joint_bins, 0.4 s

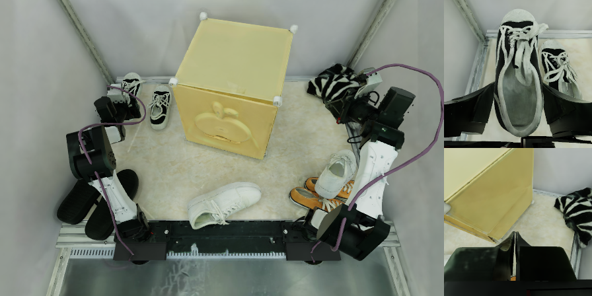R joints -29 66 68 -28 -52 -13, 332 -337 329, 86 43 -27, 40 -90 -16, 0. L joints 17 111 59 35 15 6, 516 423 109, 96 3 -29, 2 -100 -2, 81. Camera -172 -5 945, 49 2 -87, 0 -100 -2

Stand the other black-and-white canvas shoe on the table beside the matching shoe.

128 128 128 127 128 128 0 129 136 132 128 130 129 118
